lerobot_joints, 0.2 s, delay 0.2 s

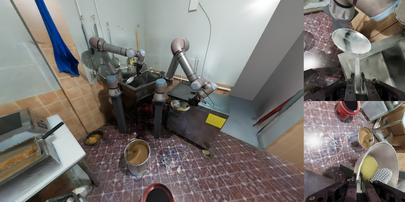R joints -32 -73 121 -109 -111 -122, -154 -626 30, -5 57 -82, -8 82 57, 10. L joints 8 -105 118 -87 -79 -29, 226 36 220, 15 29 -94, 78 55 30, 17. Camera -993 -372 600, 83 14 -54, 17 -99 1
{"right_j1.pos": -32.2, "right_j2.pos": -73.5, "right_j3.pos": 121.0, "right_j4.pos": -108.9, "right_j5.pos": -110.7, "right_j6.pos": -121.8, "right_grip.pos": 12, "left_j1.pos": 8.4, "left_j2.pos": -104.8, "left_j3.pos": 118.0, "left_j4.pos": -87.1, "left_j5.pos": -79.0, "left_j6.pos": -29.4, "left_grip.pos": 20}

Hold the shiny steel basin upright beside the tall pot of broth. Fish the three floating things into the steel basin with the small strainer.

{"right_j1.pos": -15.5, "right_j2.pos": -81.4, "right_j3.pos": 115.1, "right_j4.pos": -94.1, "right_j5.pos": -109.3, "right_j6.pos": -119.0, "right_grip.pos": 0, "left_j1.pos": 34.9, "left_j2.pos": -75.0, "left_j3.pos": 93.6, "left_j4.pos": -77.7, "left_j5.pos": -80.4, "left_j6.pos": -21.9, "left_grip.pos": 0}
